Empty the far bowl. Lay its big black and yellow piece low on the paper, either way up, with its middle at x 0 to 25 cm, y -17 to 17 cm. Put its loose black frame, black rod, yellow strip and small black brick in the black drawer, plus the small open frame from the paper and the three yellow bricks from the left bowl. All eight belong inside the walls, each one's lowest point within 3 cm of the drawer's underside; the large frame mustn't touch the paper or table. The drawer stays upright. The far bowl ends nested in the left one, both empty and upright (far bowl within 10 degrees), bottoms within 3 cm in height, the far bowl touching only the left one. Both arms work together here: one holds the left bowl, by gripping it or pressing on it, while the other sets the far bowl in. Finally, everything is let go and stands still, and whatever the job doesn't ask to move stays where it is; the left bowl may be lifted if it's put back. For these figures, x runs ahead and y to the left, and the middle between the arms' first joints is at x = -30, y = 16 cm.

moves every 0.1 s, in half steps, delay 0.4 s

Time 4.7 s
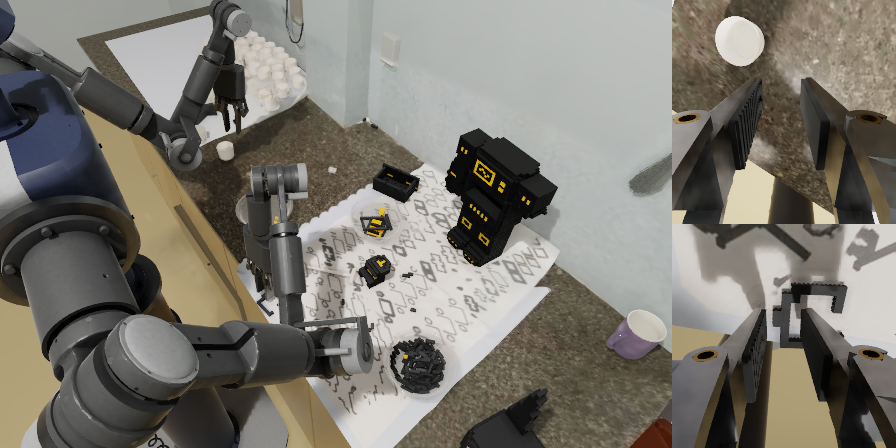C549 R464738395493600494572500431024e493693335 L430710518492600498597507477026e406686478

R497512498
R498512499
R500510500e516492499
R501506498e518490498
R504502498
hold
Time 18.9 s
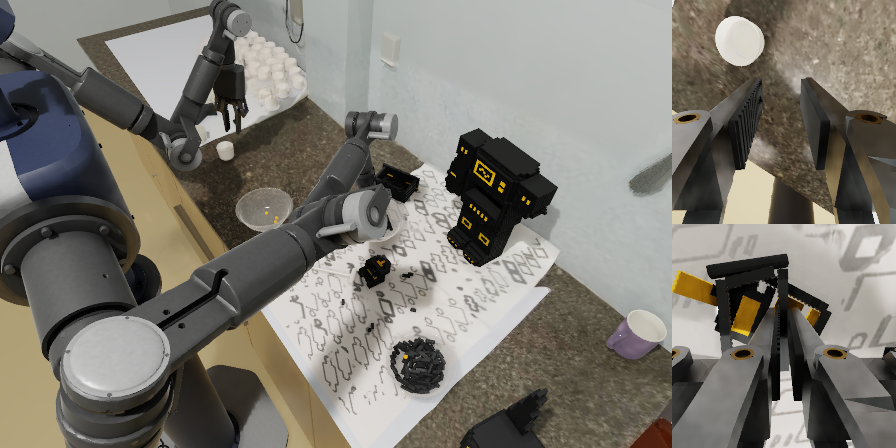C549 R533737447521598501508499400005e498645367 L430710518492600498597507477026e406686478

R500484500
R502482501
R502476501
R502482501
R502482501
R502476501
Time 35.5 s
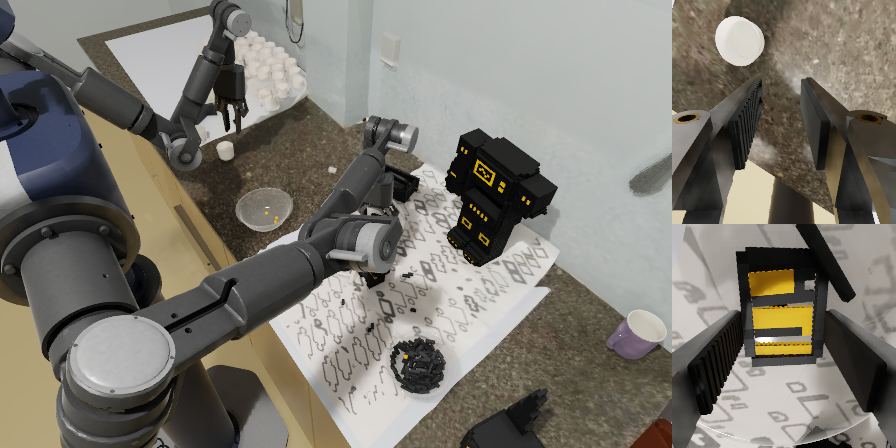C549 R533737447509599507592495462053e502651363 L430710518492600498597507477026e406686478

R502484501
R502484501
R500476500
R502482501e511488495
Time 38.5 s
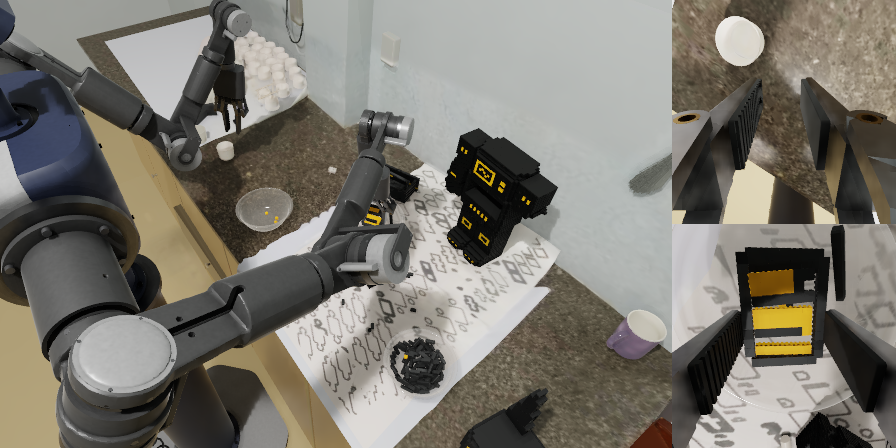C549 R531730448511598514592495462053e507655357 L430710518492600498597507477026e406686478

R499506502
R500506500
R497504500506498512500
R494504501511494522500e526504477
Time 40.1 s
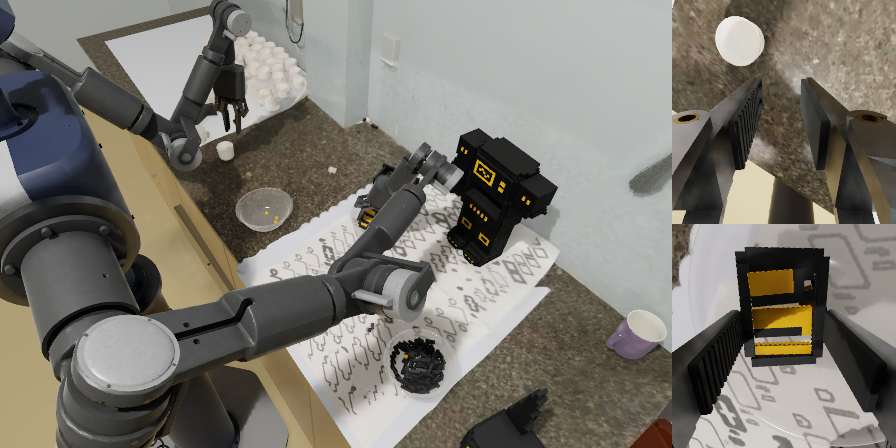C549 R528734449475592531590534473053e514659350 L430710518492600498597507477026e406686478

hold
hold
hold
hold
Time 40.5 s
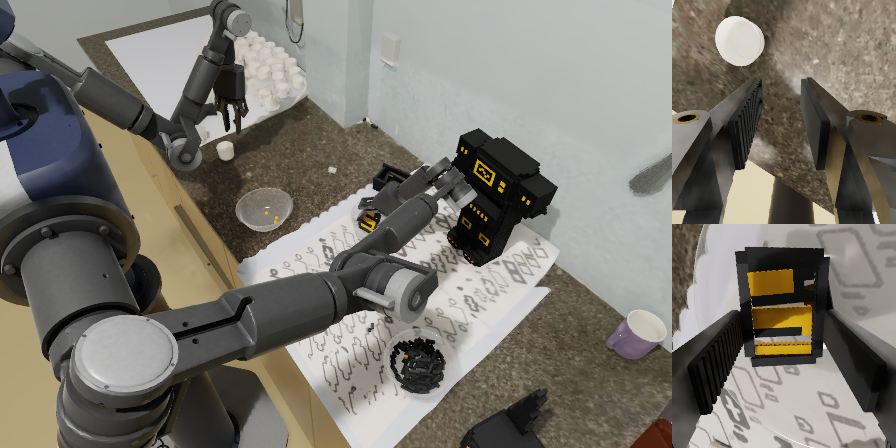C549 R528734449465587535587544476053e514656351 L430710518492600498597507477026e406686478

R500478503498500496500e502494501
R503434502490502486500e505478503
R504402501486502475500e507466507
R504418501490502479500e504470508
R502462504497500491500e502486504
R502492501
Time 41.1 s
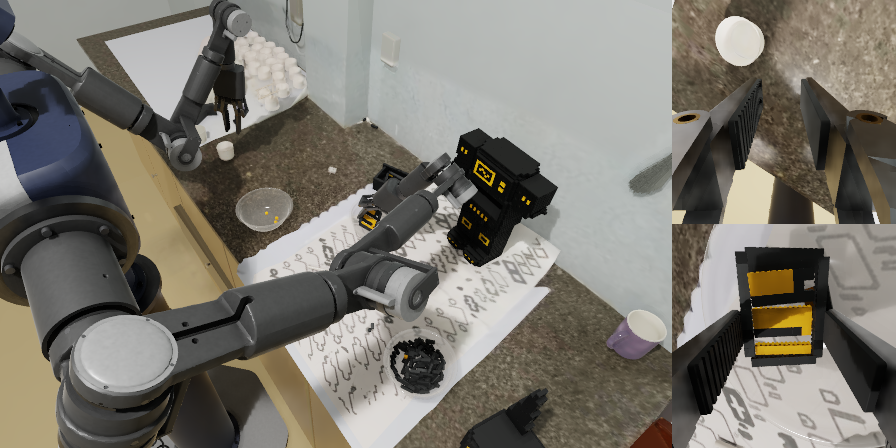C549 R528728449469590532587540472053e515654351 L430710518492600498597507477026e406686478

hold
hold
hold
R495504497497500498500e498504499
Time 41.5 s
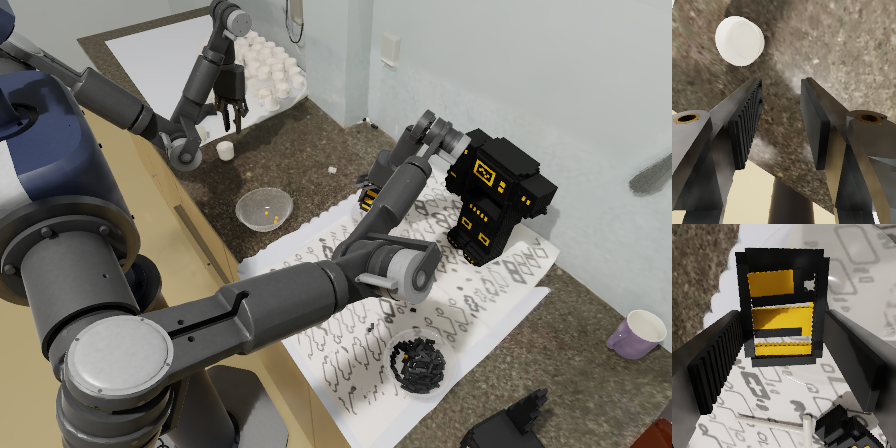C549 R528717450478593528590531470053e516650352 L430710518492600498597507477026e406686478

R478508487491500492500e497512498
R456512476486500485500e493522495
R440520463482498477500e490526493
R427524454479496474500e489528495
R423524449482496473500e489528495
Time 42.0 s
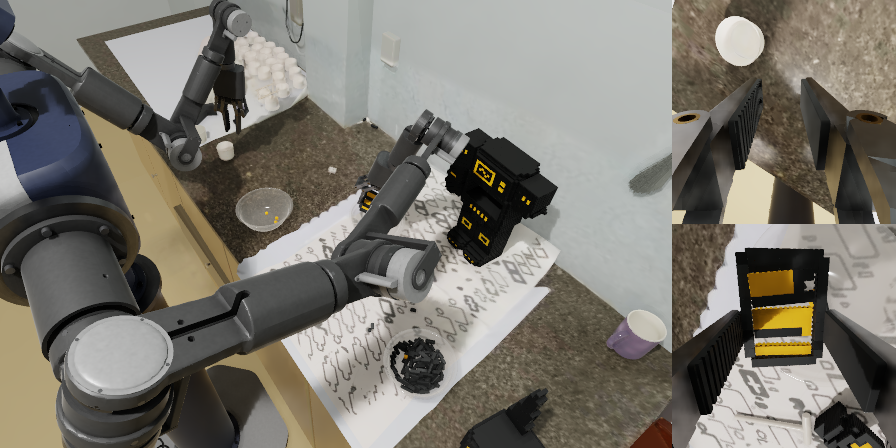C549 R527718448479594526591528469053e515651352 L430710518492600498597507477026e406686478

R426524449487496474500e490526493
R440520456490496479500e492522494
R463512472495496487500e494512498
R485506490e498504499
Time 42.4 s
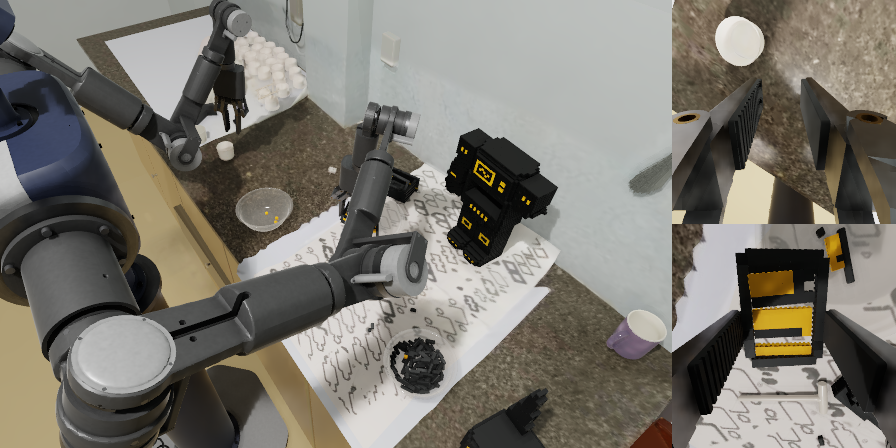C549 R513722438498599511594506466053e513656351 L430710518492600498597507477026e406686478

hold
hold
hold
hold
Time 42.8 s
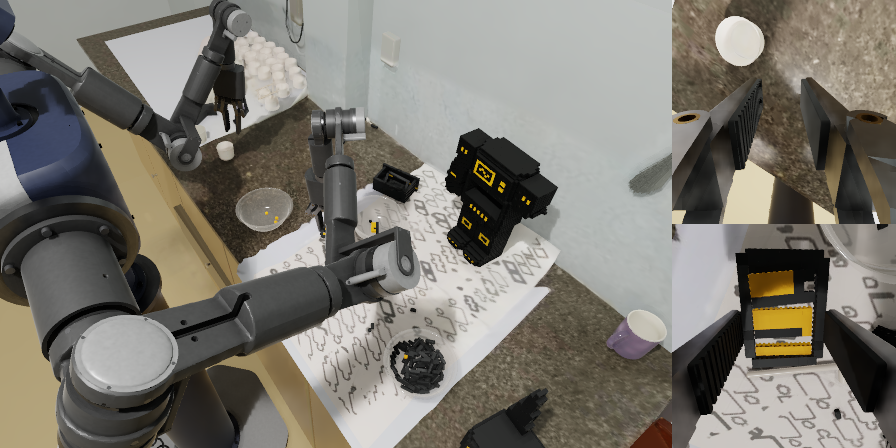C549 R504725432508599506594494468053e512660350 L430710518492600498597507477026e406686478

R500512500500500500505
R500524500
R498516499
R498516499
R500524500
R500518497
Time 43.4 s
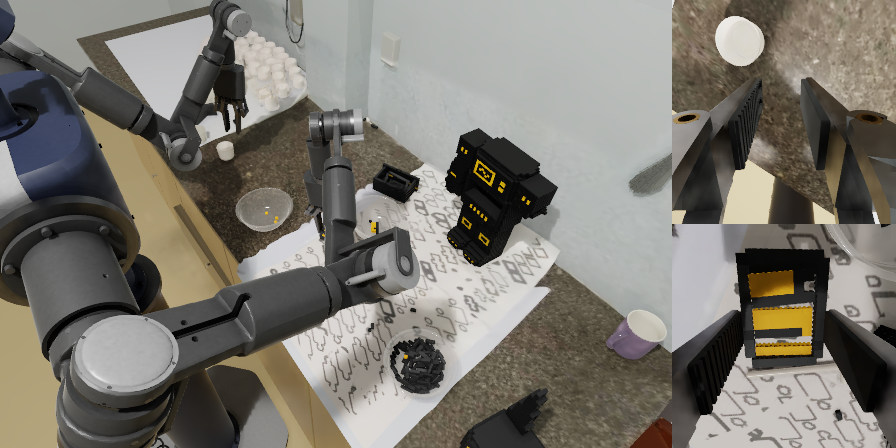C549 R504726432509599507594494468053e512660350 L430710518492600498597507477026e406686478

R500518497
R500524500
R498518499
R498518499
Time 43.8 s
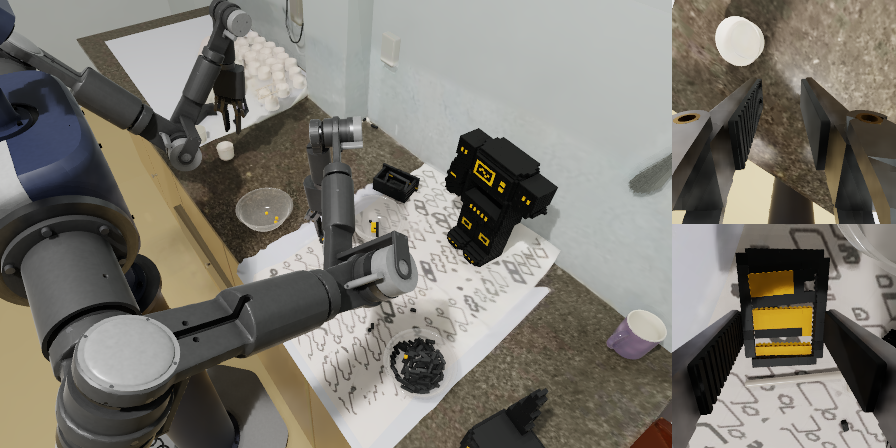C549 R504730432508599507594494468053e511662349 L430710518492600498597507477026e406686478

R500524500
R501516498
R500514497
R500518500
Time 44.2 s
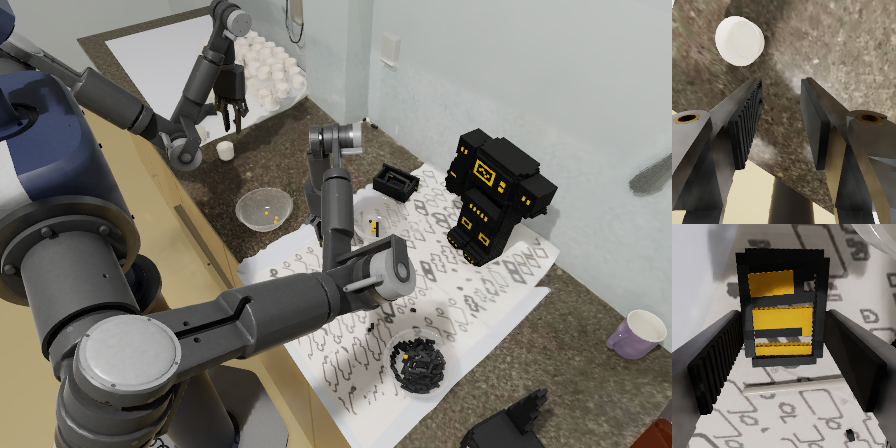C549 R504734432509599507594494468053e511664349 L430710518492600498597507477026e406686478

R498518499e503498500
R498514499e504496498
R503508500500500500514
R503502500499500502511
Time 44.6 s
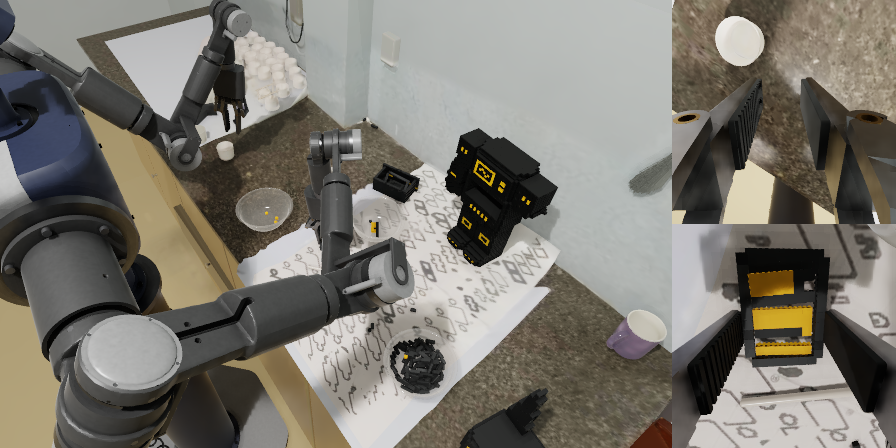C549 R504738432509599507594494468053e510665348 L430710518492600498597507477026e406686478

R501500498500500500508
hold
hold
hold
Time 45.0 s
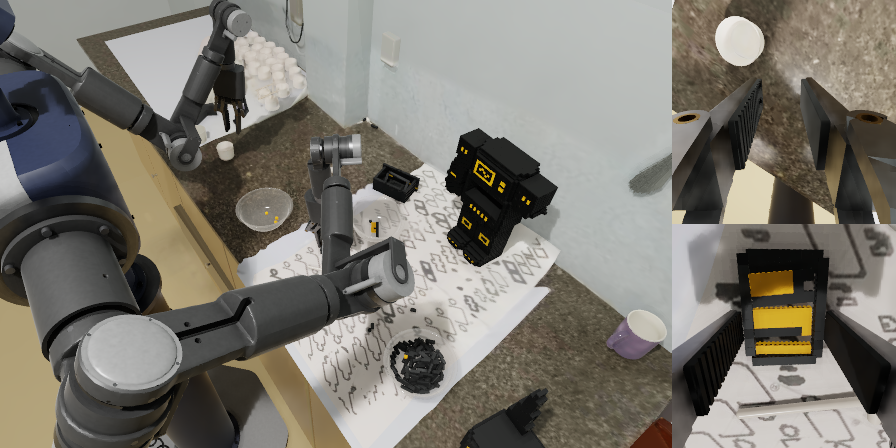C549 R504741432508599506594494468058e510665348 L430710518492600498597507477026e406686478

R500488500
R500476500
R502480501
R502480501500500500495
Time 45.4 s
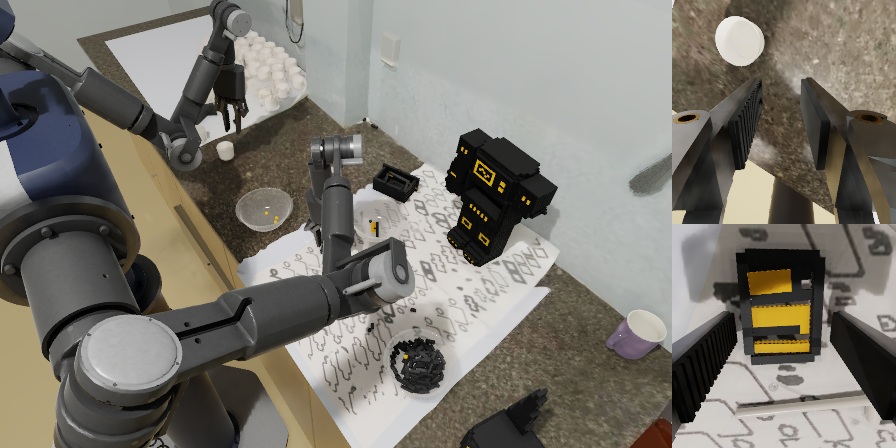C549 R504741432508599506594494468062e511665348 L430710518492600498597507477026e406686478

R500474500500500500495
R500478503500500500495
R500478503500500500491
R500474500500500500495
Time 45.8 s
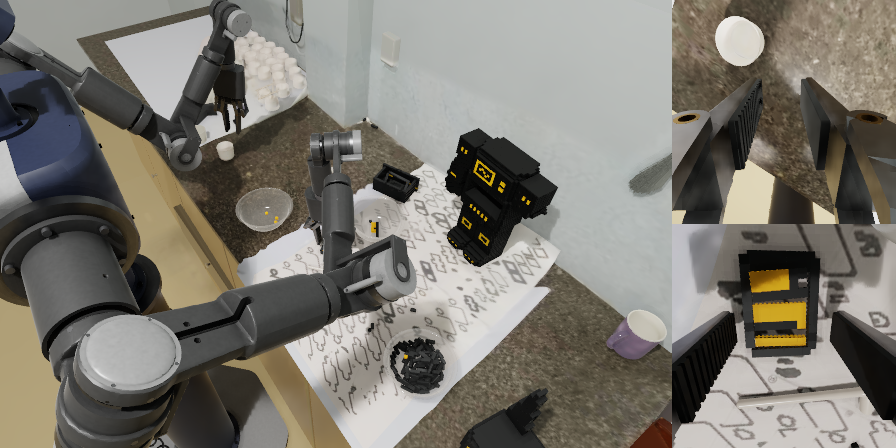C549 R504738432509599506594494468062e511664348 L430710518492600498597507477026e406686478

R502478501500500500495
R500478503500500500491
R499474502500500500495
R500480503500500500494
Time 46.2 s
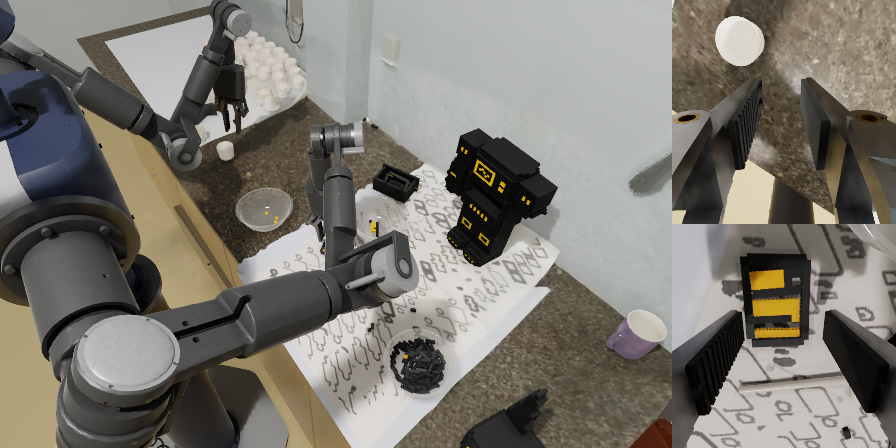C549 R504733431509599506594494468051e512662349 L430710518492600498597507477026e406686478

R502478501500500500491
R500474500500500500495
R502480501501500498495
R502490501
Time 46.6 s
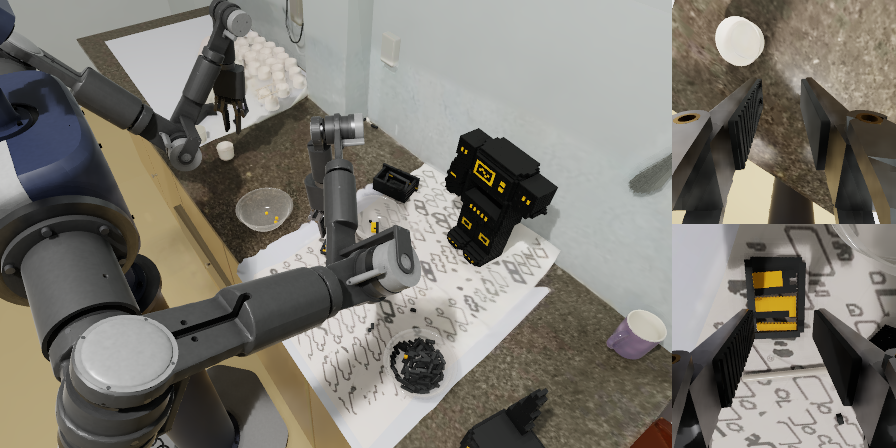C549 R504728432509599506594494468041e513659350 L430710518492600498597507477026e406686478

R500498500
hold
hold
R509496508e498496503
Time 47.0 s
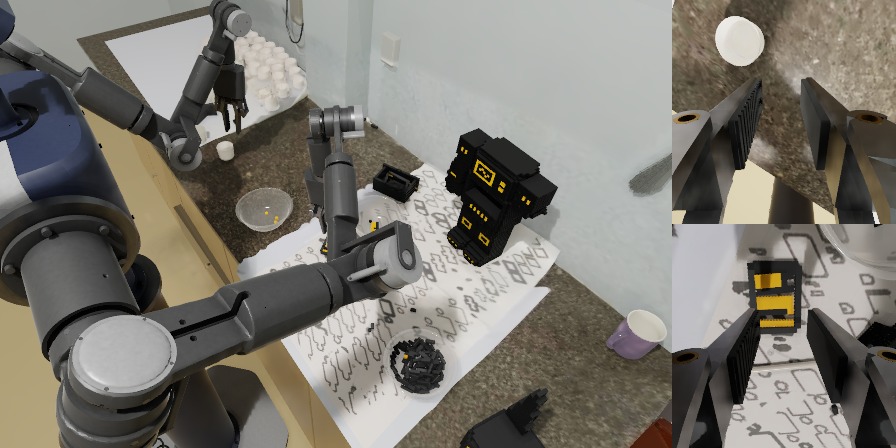C549 R504724432509599506594493468033e513657350 L430710518492600498597507477026e406686478

R535488530503504502500e494488513
R567480551506506502500e488478524
R585478557504506501500e482466533
R587482551500506503500e477458540
R577492537499502504500e474456541
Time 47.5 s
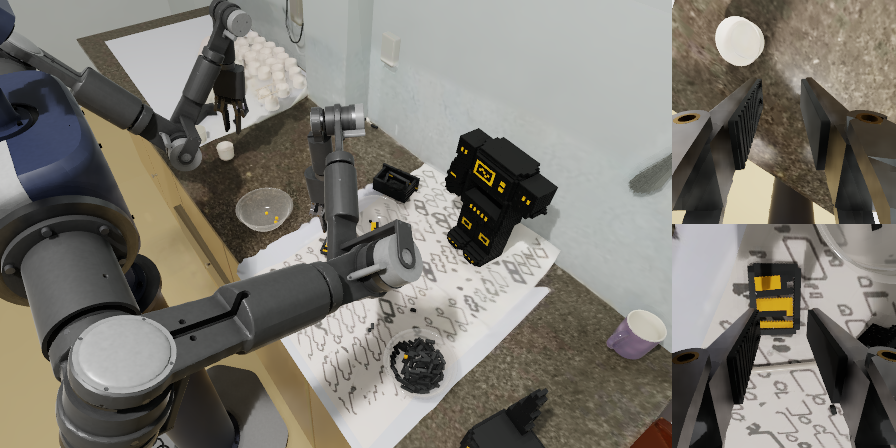C549 R506723433509599506594494467033e513656351 L430710518492600498597507477026e406686478

R557504520497498508500e476458534
R535512505494498508500e477460533
R514514498494496508500e481468523
R504512498497496505500e488480514
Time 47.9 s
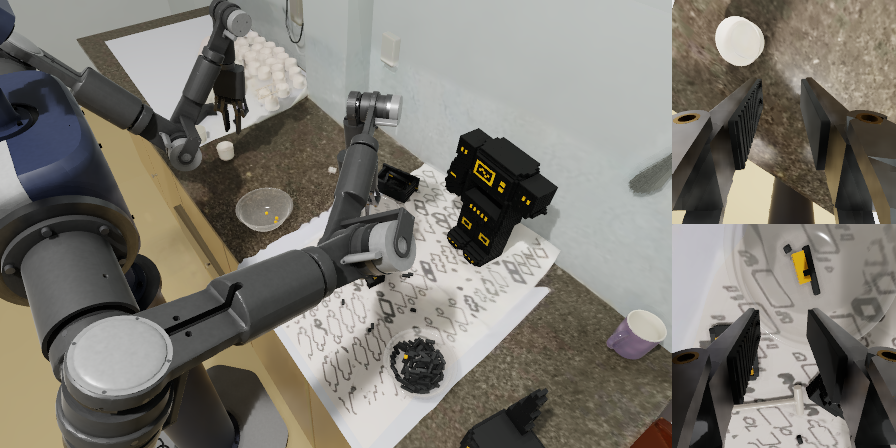C549 R524720444508599508594495465033e509650358 L430710518492600498597507477026e406686478

R498504499e495492507
hold
hold
hold
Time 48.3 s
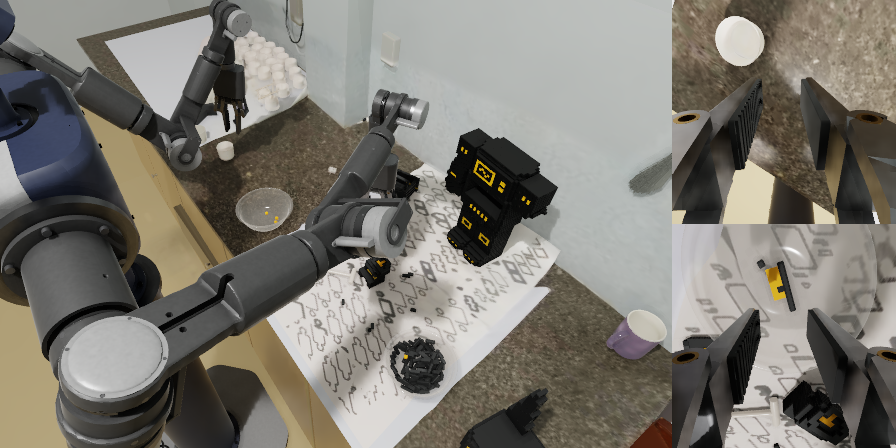C549 R531722445503600505595499468033e505643363 L430710518492600498597507477026e406686478

hold
R503518509504490501500e505514493
R511558527517468500500e512558472
R510584531527456497500e520596450
R507574515519466497500e514586451
R505540496506486499500e505538479
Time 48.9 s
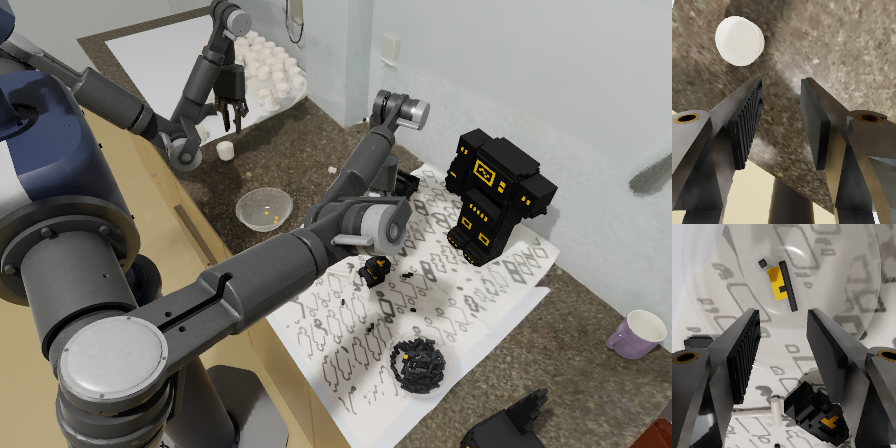C549 R531723446503600505595499470033e505644363 L430710518492600498597507477026e406686478

R498510496
hold
hold
hold
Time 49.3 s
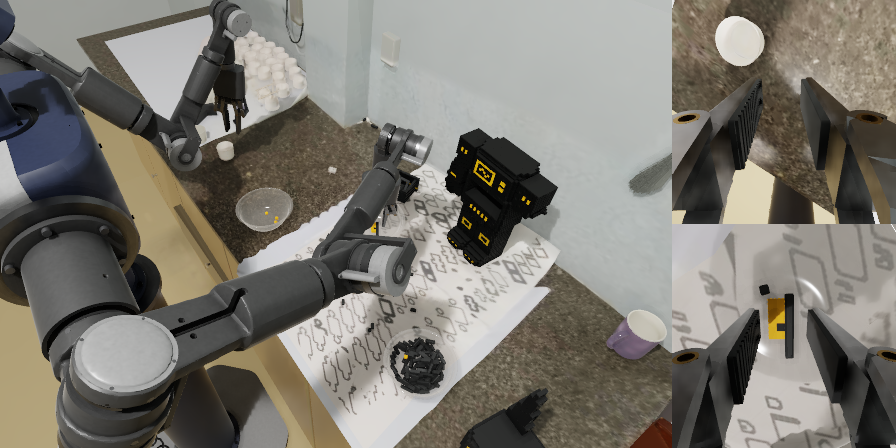C549 R533736450501598519600500495033e507656357 L430710518492600498597507477026e406686478

hold
R498508499
R496514499
R496514499
R498512499
R498510499
R498508499
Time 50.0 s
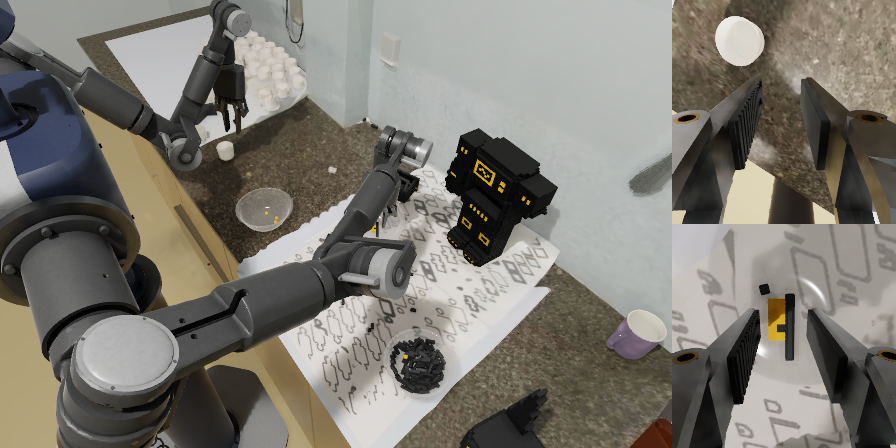C549 R533737450501598520600500495033e507657356 L430710518492600498597507477026e406686478

hold
hold
R500500500500500500495
R500500500500500500495
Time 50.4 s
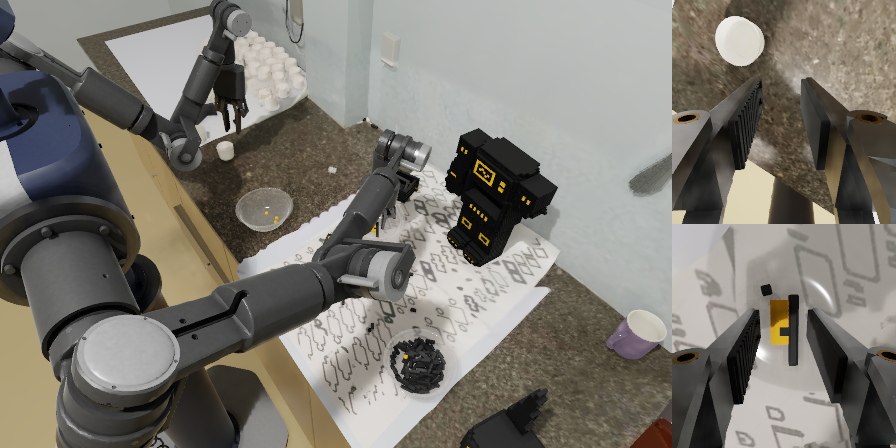C549 R533739451501598521600500495033e507658356 L430710518492600498597507477026e406686478

R500500500500500500494
R501500498500500500494
R500500500500500500495
R500500500500500500494
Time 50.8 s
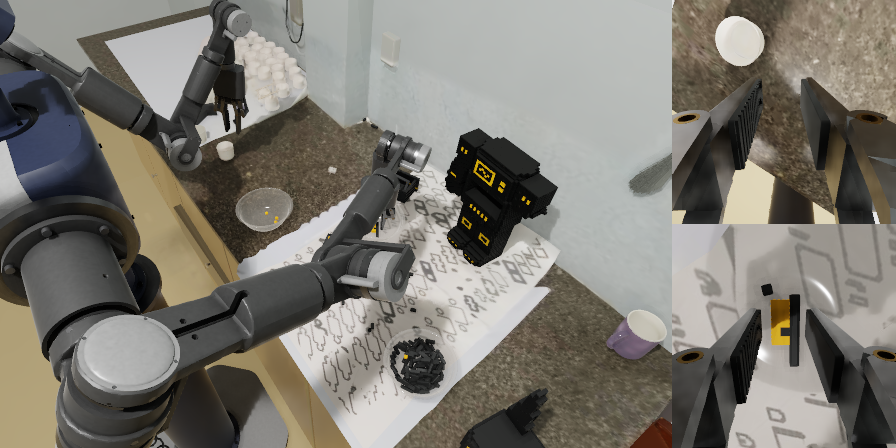C549 R533739451501598521600500495029e507659356 L430710518492600498597507477026e406686478

R500500500500500500494
R500500500500500500494
R500500500500500500494
R502500501500500500495
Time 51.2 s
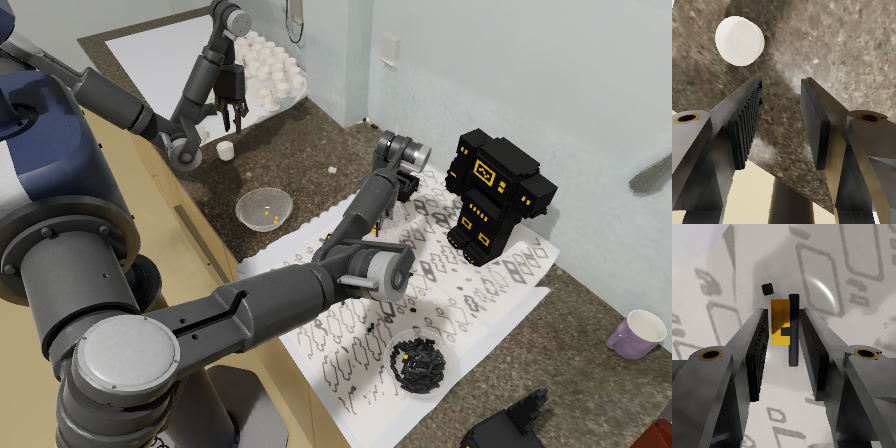C549 R532739451501598521600500495021e507659356 L430710518492600498597507477026e406686478

R500500500500500500495
R500488500500500500507
R500476500
R502480501
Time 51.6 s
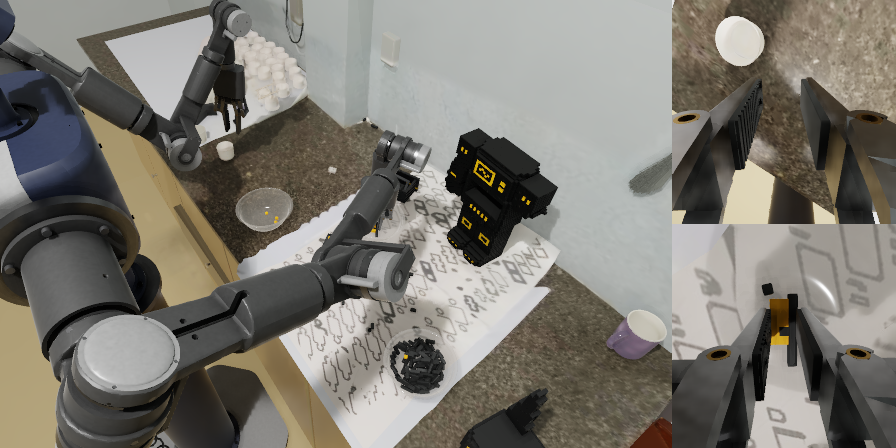C549 R533739451501598521600500495017e507659356 L430710518492600498597507477026e406686478

R502480501
R500474500
R502480501
R503480502e512486496
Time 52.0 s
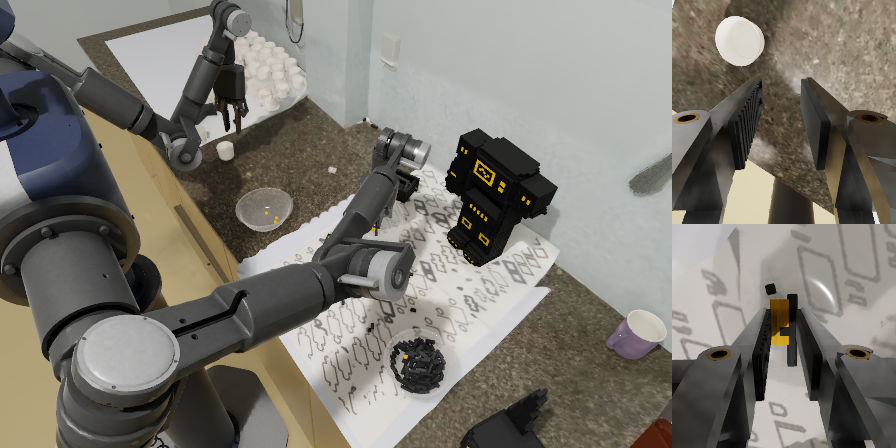C549 R532737451501598520600500495017e507658356 L430710518492600498597507477026e406686478

R502474501e515482496
R506480499
R503480500
R500474500
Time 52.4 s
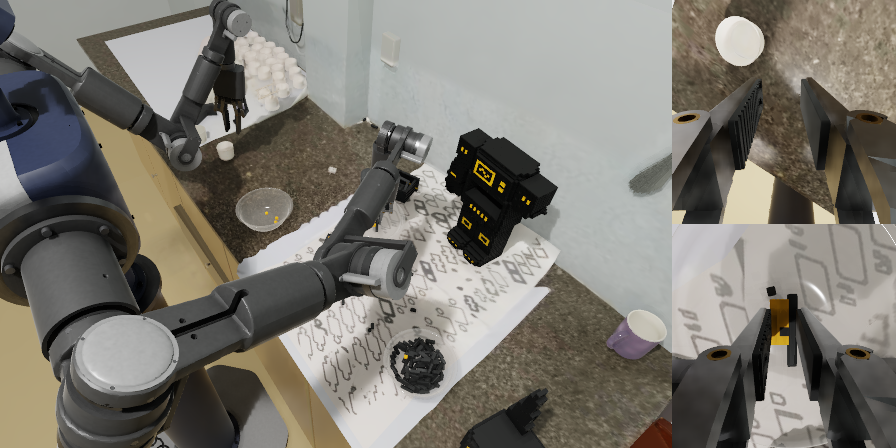C549 R532732451500598521600501495017e508656356 L430710518492600498597507477026e406686478

R502480501
R502480501
R502474501
R502480501
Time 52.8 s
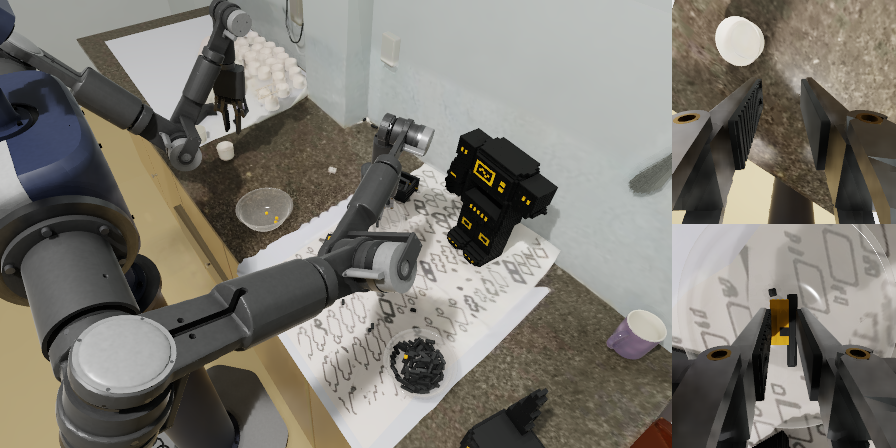C549 R532728450501598520600500495017e510654356 L430710518492600498597507477026e406686478

R502480501
R502474501
R502480501
R502490501
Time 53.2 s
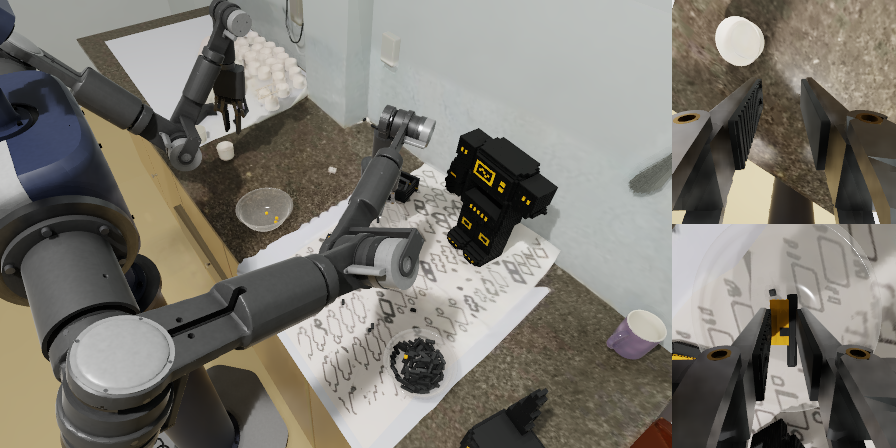C549 R532724450501598520600500495017e510652356 L430710518492600498597507477026e406686478

hold
hold
hold
hold
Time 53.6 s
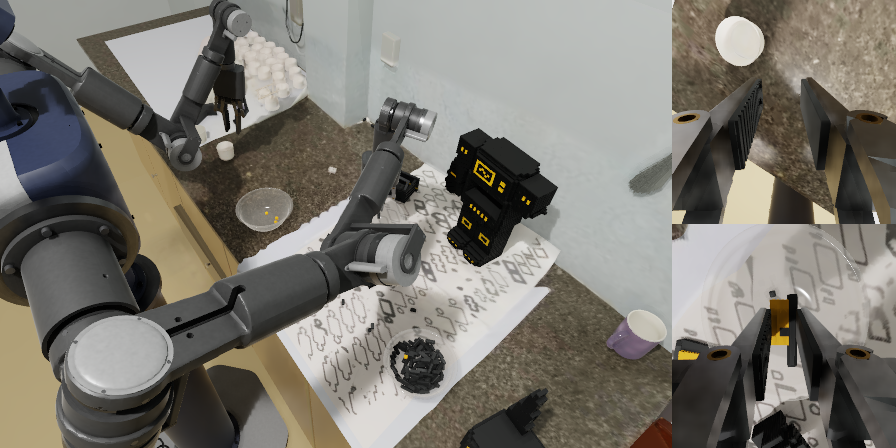C549 R533720450501598520600500495017e511651356 L430710518492600498597507477026e406686478

R505502503501502498500e501504498
R516506511505510493500e502508494
R533508523511518488500e504514491
R547510530514522483500e504518488
R553510539518524481500e505520486
R553504547524526480500e504524483
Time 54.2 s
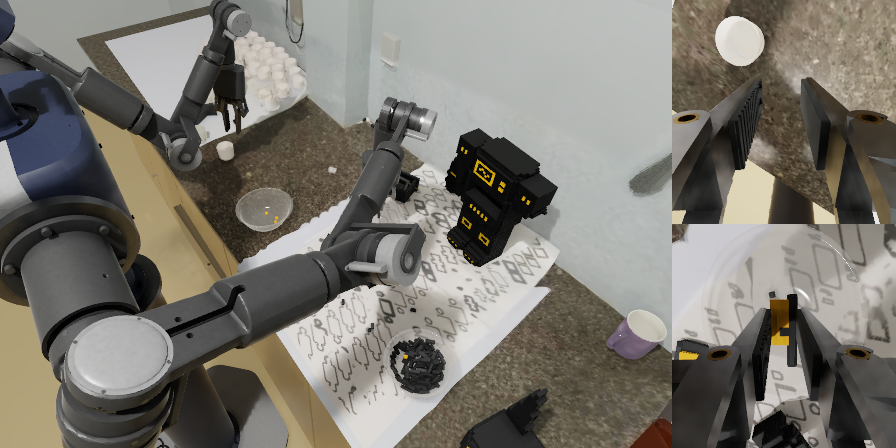C549 R533720451502598521600499493017e511651356 L430710518492600498597507477026e406686478

R547498552529526479500e505528479
R537494555534524482500e506528477
R524488556535520485500e505528479
R510484556535514488500e504526481
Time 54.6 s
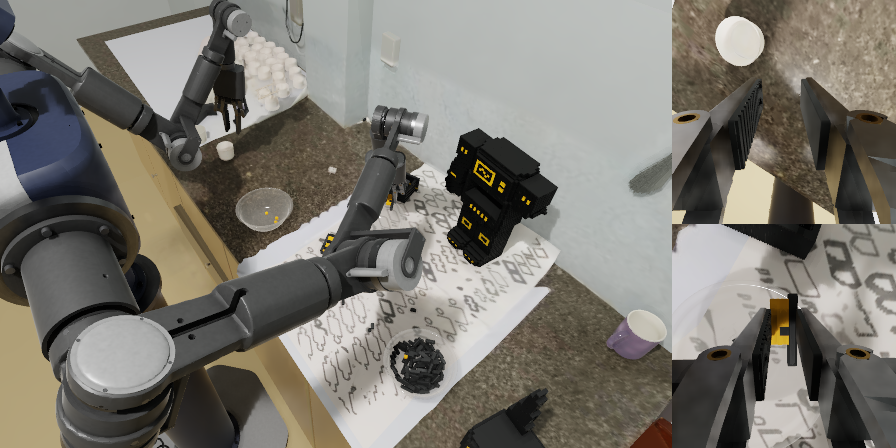C549 R544721460520593532596489473017e512654354 L430710518492600498597507477026e406686478

R495482553535508492500e504524481
R487484542531506497500e504522481
R482484536527504499500e502518487
R482490526518500498500e501512488
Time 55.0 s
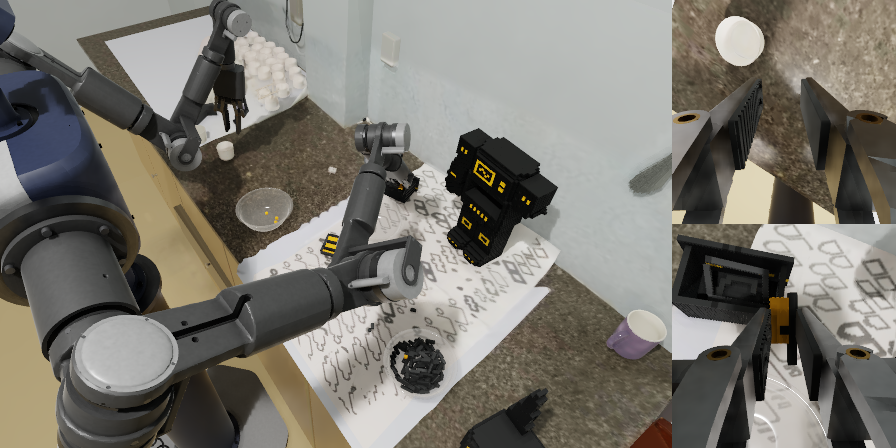C549 R552717475540575552587488451017e513660349 L430710518492600498597507477026e406686478

R485496514510500500500e499506494
R494498505e500504497
hold
hold
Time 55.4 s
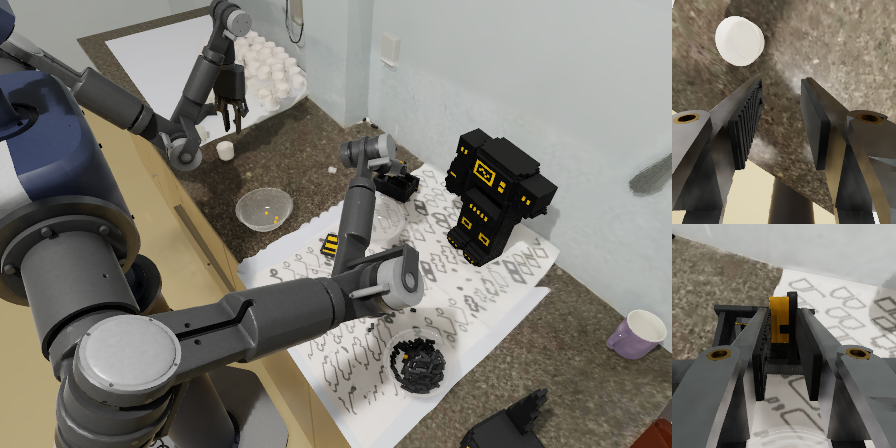C549 R549713482543564564585497447017e513664346 L430710518492600498597507477026e406686478

hold
hold
R504510505
R508520510498502503500
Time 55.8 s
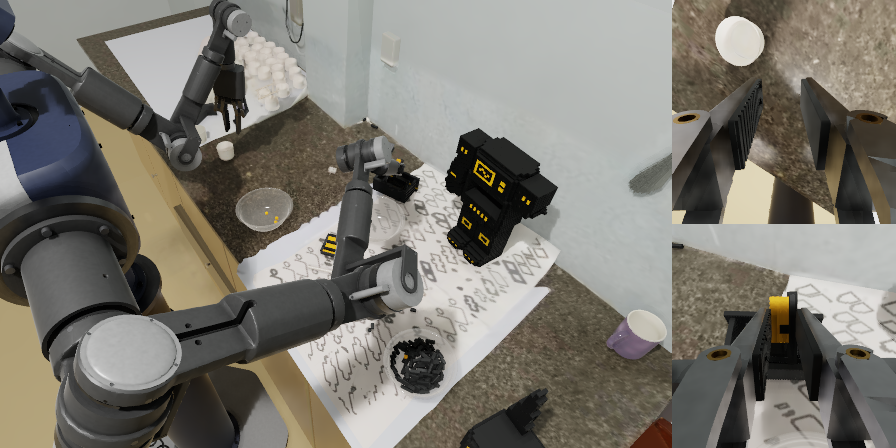C549 R548713483543562566585499447017e513664346 L430710518492600498597507477026e406686478

R504516508
R504514508499502502500
R505516513499504502500
R503512509
R502512511499502502495
R505520513498502503495
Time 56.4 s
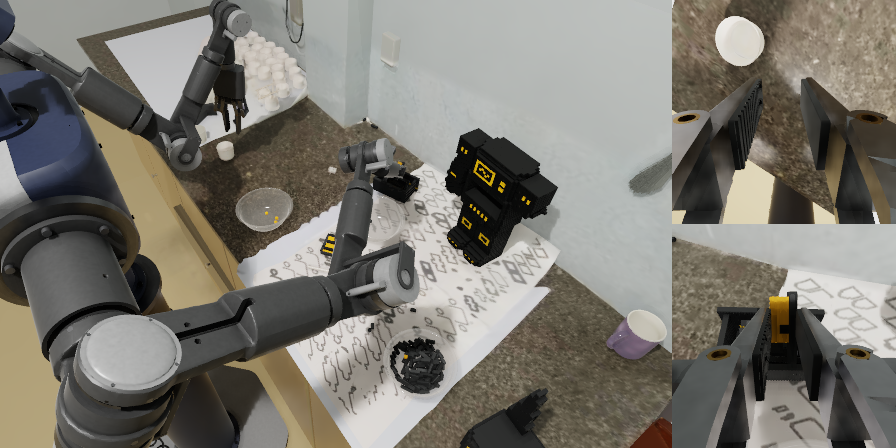C549 R549717485543563565584499446017e511664348 L430710518492600498597507477026e406686478

R501512508499502502495
R504512508499502502495
R506522512
R503514507
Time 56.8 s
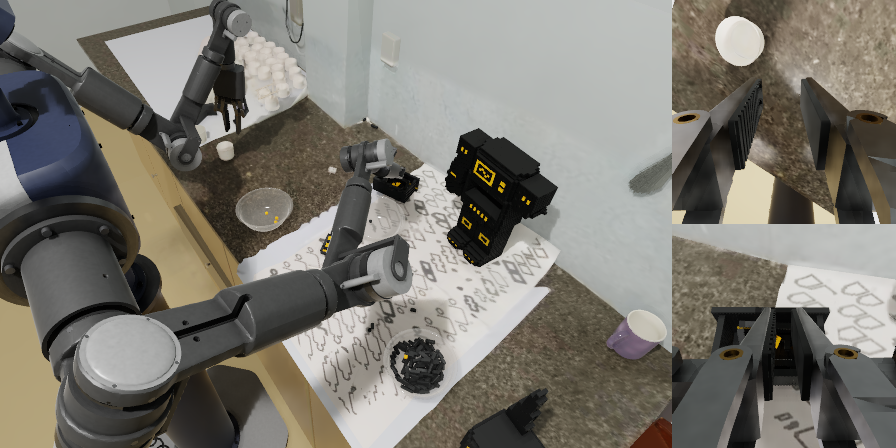C549 R551720487543564563583499444008e509663351 L430710518492600498597507477026e406686478

R497516500
R499524502
R499516502499502502507
R498516499
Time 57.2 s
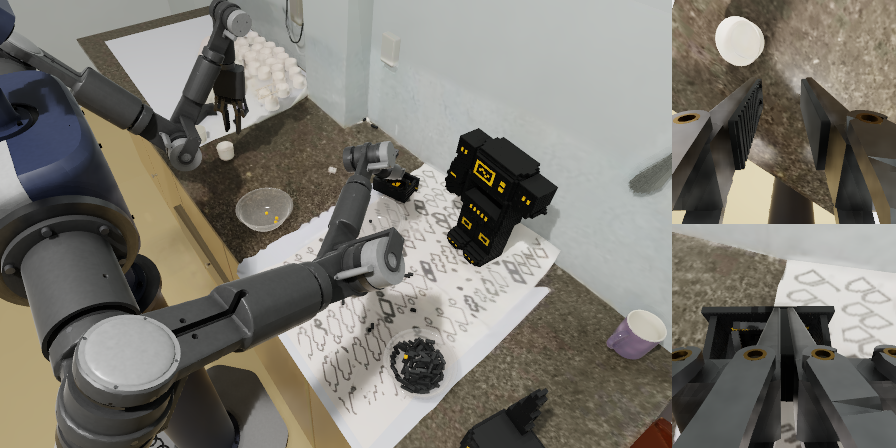C549 R552723489543565562582499443000e506661354 L430710518492600498597507477026e406686478

R497524500
R498518499
R498512499
R500514500
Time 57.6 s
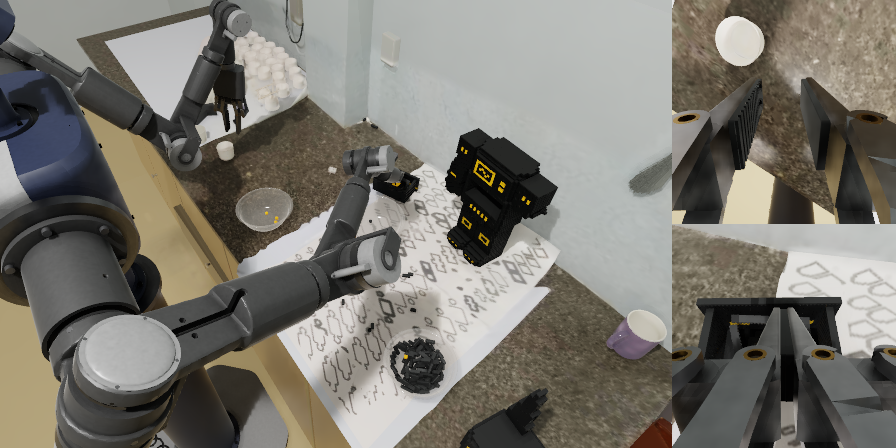C549 R552727489543565562582500443000e504662355 L430710518492600498597507477026e406686478

R500508500500500500527
R500502500500500500527
R500500500500500500519
hold
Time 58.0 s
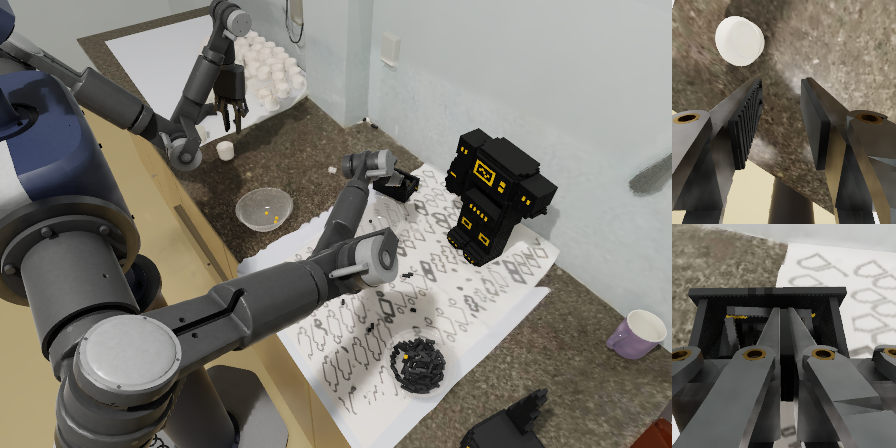C549 R552730489543565562582500443000e503662356 L430710518492600498597507477026e406686478

hold
hold
hold
R496490495
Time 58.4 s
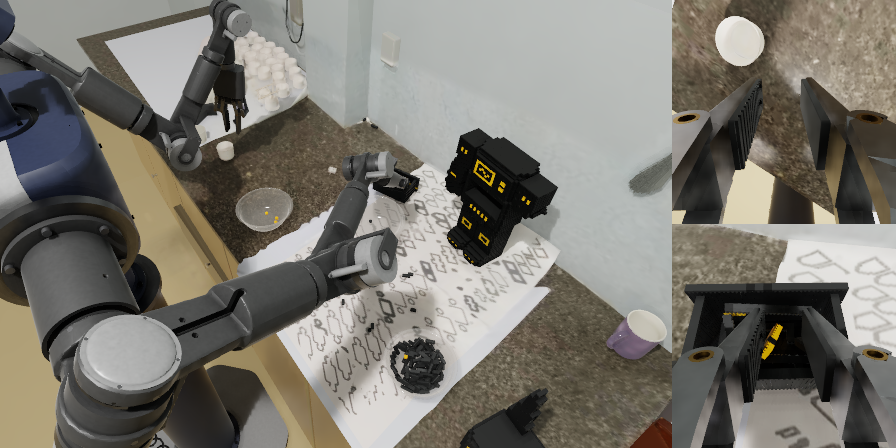C549 R552731489543565562582500443026e503663356 L430710518492600498597507477026e406686478

R492480490
R493482495
R500484497
R501476498
R502480501
R500478503501500498495
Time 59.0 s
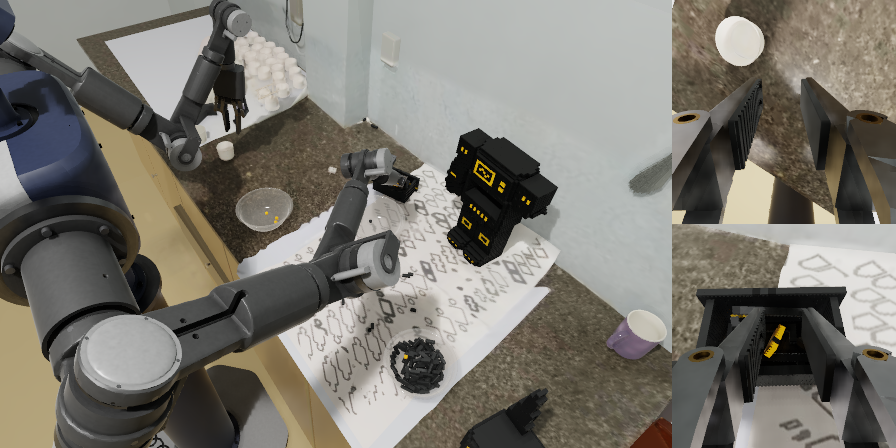C549 R551728488543565562582500443026e504663355 L430710518492600498597507477026e406686478

R500474500500500500495
R502480501
R502478501
R500474500
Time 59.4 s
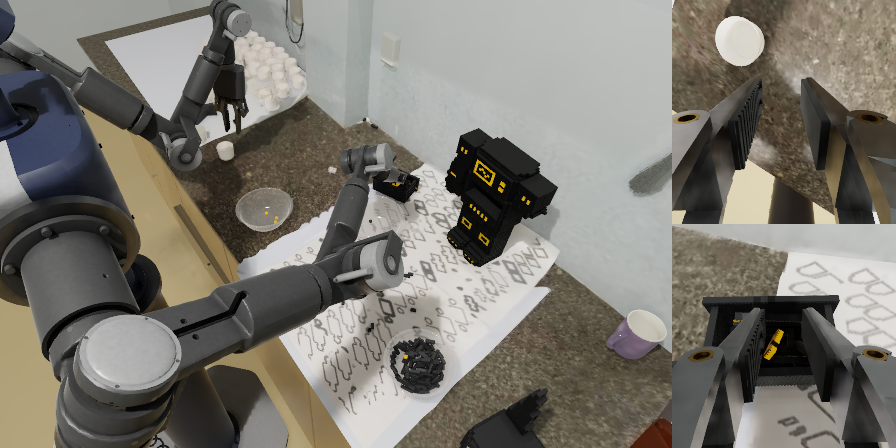C549 R550724488543565562582500443025e506663354 L430710518492600498597507477026e406686478

R500478503
R502478501500500500495
R500474500500500500495
R502480501503500500495
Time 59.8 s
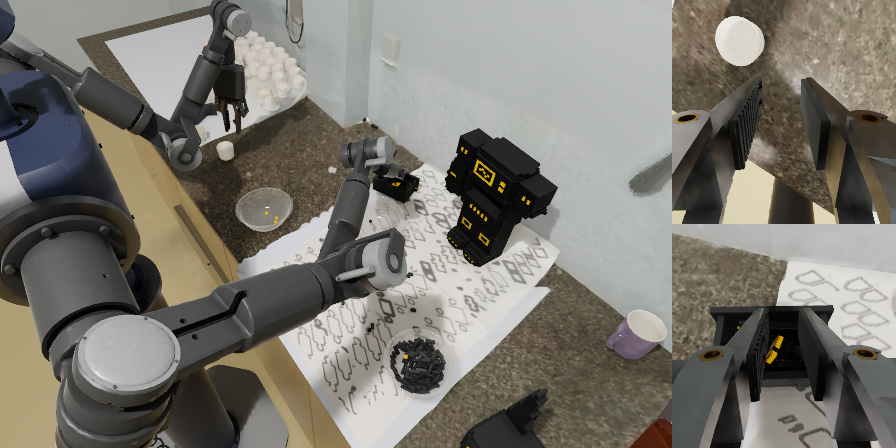C549 R550719488543566562582500443021e507661354 L430710518492600498597507477026e406686478

R502492501
Re507490500
Re504490501
hold
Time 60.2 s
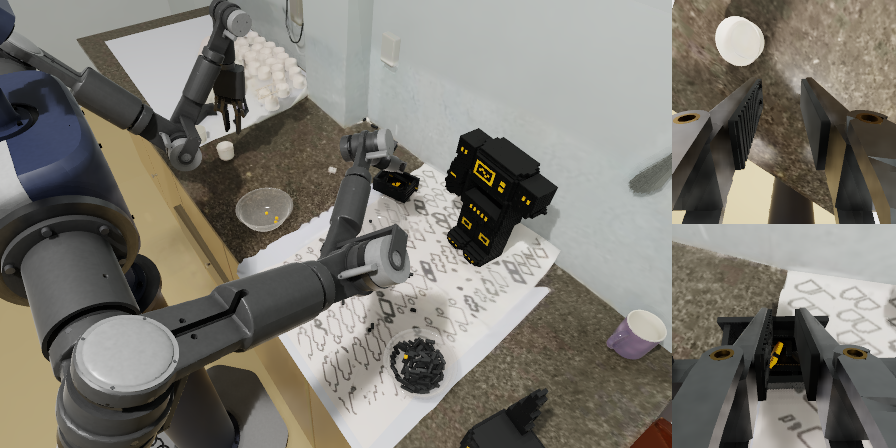C549 R551715488543565562582500443015e508659353 L430710518492600498597507477026e406686478

hold
hold
R501500498497500500500e500498500
R502504494496498499500e500498500
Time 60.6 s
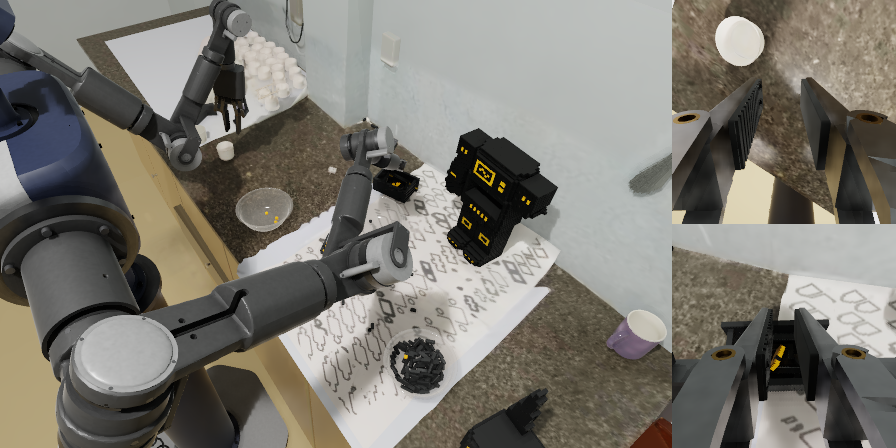C549 R550715488543565562582501443015e509659353 L430710518492600498597507477026e406686478

R502506487491496499500e502500497
R506510477487492498500e504500498
R506510475486490500500e505500496
R507514469483490500500e504500498
R502514465480486501500e504500498
